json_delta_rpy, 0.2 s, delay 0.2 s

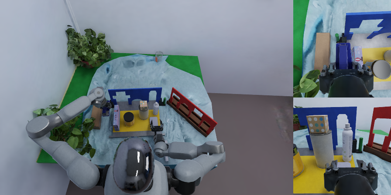R 503 -112 93, 93 7 -36, 8 -100 0, 63. L 536 282 212, 26 2 -97, 5 -100 0, 55. Camera -132 -40 1397, 55 1 -84, 2 -100 1

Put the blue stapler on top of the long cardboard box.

{"right": {"position": {"x": 18.4, "y": -2.7, "z": 7.8}, "rotation": {"roll": -0.1, "pitch": -2.4, "yaw": -0.3}}, "left": {"position": {"x": 4.5, "y": 18.9, "z": -4.7}, "rotation": {"roll": 0.1, "pitch": 0.1, "yaw": 0.1}, "grip": 0.14}}
